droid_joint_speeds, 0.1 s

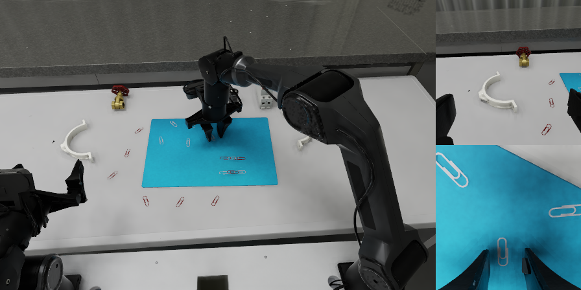R joints 35 130 -103 1 65 13, 378 -14 17, -1 1 -100, 40 -92 -1, 26. L joints -1 0 0 -1 13 0, 181 295 150, 98 4 -19, 3 -100 -4, 100. Camera -148 -5 596, 64 -2 -76, -4 -100 0

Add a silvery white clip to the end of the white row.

[-0.01, 0.03, -0.04, 0.01, 0.04, -0.04, 0.73, 0.00, 0.00, 0.00, 0.00, 0.00, 0.00, 0.00]
